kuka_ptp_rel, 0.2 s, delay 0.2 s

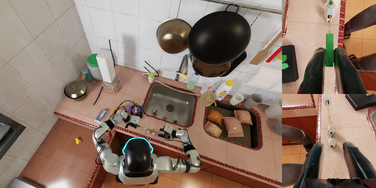R joints -1 -69 10 -7 43 10 59, 236 -162 79, 29 78 -56, 92 -38 -5, 28. L joints -75 43 -64 10 -29 23 -71, 288 17 96, -12 -55 -83, -96 29 -4, 10. Camera -105 -2 1131, 54 -2 -84, -1 -100 2

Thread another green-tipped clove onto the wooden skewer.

R: PTP_REL {A1 -0.24, A2 0.52, A3 1.14, A4 -0.99, A5 -1.37, A6 1.08, A7 -2.17}
R: GRIP(27.8)
L: GRIP(0.0)
